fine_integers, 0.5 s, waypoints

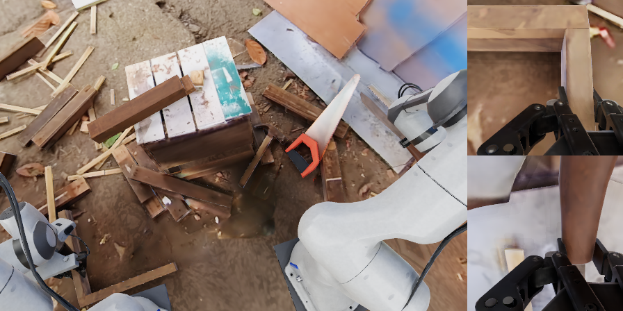R 275 -775 76, 8 -8 -99, -24 97 -9, 32. L 192 461 48, -53 -3 -85, -6 100 0, 26. Camera 68 -37 1187, 30 -10 -95, -31 -95 0
27517,-77497,7634,-3729,30506,-1315,3225,19224,46142,4791,802,-25777,225,2635

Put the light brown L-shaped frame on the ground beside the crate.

27413,-77369,6872,-3731,30531,-1285,8,19066,46018,3995,851,-25755,229,5
